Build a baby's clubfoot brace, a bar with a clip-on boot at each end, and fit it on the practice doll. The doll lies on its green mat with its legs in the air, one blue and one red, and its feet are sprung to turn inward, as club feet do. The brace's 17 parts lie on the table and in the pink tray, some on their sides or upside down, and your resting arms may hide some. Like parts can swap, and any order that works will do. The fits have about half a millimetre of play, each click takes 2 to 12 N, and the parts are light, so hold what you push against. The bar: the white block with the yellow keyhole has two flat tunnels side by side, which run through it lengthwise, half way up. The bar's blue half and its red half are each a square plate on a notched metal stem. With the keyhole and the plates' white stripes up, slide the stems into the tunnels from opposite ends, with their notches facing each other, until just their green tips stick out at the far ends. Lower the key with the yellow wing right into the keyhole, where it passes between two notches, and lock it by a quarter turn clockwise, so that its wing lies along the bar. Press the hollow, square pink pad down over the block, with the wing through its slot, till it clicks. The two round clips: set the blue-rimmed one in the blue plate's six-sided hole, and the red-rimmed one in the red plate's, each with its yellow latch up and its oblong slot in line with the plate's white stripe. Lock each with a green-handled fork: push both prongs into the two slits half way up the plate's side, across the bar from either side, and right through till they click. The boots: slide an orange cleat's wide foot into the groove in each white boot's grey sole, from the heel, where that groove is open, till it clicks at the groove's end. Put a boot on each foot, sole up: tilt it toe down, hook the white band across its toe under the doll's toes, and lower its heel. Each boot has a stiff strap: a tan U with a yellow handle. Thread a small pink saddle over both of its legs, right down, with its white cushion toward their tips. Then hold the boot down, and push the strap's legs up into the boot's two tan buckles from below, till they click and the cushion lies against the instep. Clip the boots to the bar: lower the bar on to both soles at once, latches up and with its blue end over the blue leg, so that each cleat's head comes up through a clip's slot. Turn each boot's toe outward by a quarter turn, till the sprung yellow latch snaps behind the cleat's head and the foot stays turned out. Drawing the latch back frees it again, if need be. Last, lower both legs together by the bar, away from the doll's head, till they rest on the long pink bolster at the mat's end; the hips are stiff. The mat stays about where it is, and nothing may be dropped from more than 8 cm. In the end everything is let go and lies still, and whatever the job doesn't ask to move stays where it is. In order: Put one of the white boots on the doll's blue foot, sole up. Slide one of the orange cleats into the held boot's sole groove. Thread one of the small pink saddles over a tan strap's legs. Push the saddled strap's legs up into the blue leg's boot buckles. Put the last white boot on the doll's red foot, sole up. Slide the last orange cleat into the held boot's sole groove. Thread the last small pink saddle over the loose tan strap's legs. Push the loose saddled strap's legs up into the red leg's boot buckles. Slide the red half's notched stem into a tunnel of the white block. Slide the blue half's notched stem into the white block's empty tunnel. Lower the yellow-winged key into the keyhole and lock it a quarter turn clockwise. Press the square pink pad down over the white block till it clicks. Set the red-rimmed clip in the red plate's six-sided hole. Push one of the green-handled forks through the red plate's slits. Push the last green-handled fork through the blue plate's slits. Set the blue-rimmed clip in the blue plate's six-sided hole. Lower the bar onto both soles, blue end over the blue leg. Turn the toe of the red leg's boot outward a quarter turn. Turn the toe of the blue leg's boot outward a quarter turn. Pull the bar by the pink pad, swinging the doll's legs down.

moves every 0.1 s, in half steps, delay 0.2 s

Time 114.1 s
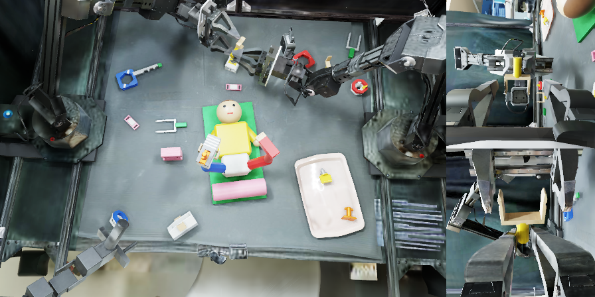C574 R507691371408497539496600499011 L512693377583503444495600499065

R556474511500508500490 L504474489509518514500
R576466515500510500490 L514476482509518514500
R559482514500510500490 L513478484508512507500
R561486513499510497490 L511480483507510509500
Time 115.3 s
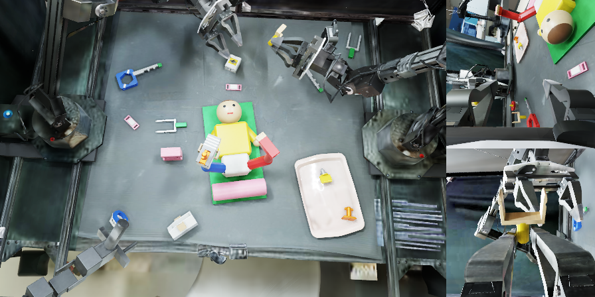C574 R533678373413494549493600501011 L511695371562531428463593507065

R581506491495512496490 L508500484507506520500
R553512497496508494490 L507502483509504525500
R528518500496504494490 L507506483512504530500
R511520500496502494490 L507508483515502534500
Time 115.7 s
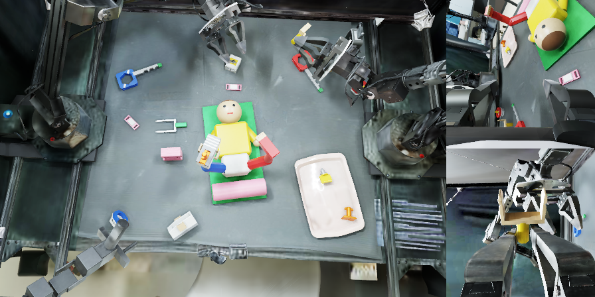C574 R546675372417493555493600502011 L512697368553542427449585512065

R508522501495502496490 L508508484515500534500
R508522501495502496490 L509508488517498533500
R508522501496502494490 L508508490520496531500
R508526501494502493490 L507508494520494531500
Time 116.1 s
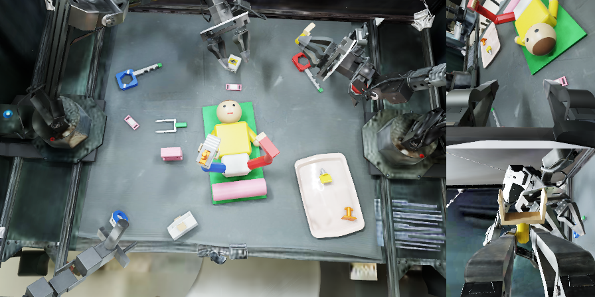C574 R547674372417493555493600503011 L512701365540558429431570518065

R508526501494502493490 L508508495520492531500
R508524501494502493490 L509508499523490530500
R506524500496502494490 L506508500523488528500
R508524501496502494490 L507506503524486527500
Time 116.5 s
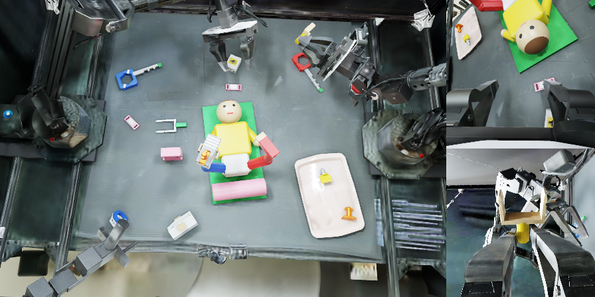C574 R547674372417493555493600502011 L513705364528573438416550521065

R506522500495502496490 L505508504524486527500
R506524500493502495490 L505508504527484525500
R504524500494500493490 L502510505527482525500
R506526500494500493490 L501510503524484522500
